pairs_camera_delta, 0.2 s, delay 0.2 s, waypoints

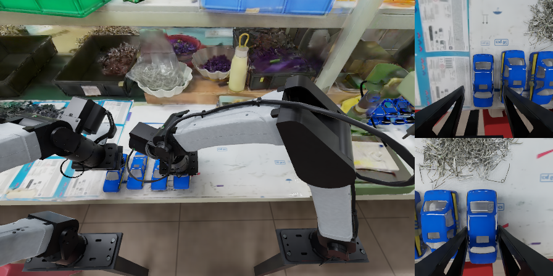R -78 93 594, -2 33 94, 100 -2 2, 51. L -286 74 563, -2 34 94, 100 -2 3, 66. Camera 552, 2 -63 -77

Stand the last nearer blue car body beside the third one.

R: position x=+0 y=-1 z=+2 rotation rx=+0.7 ry=+0.0 rz=+0.4 grip=-25 | L: position x=-1 y=+2 z=+1 rotation rx=+0.0 ry=+0.1 rz=+0.3 grip=-1
